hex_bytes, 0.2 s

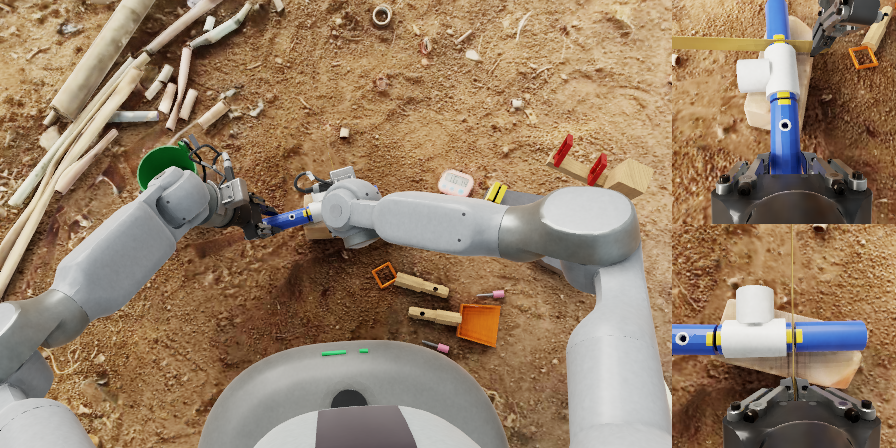R 30 1158 306, 1 98 17, 96 -6 28, 2. L -119 1160 311, 47 88 10, 26 -3 -97, 32. Camera 1255, 0 97 26, 100 0 0

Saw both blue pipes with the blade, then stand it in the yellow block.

7F48008057FE7EE7FDFFF8017FF802802800800FFF
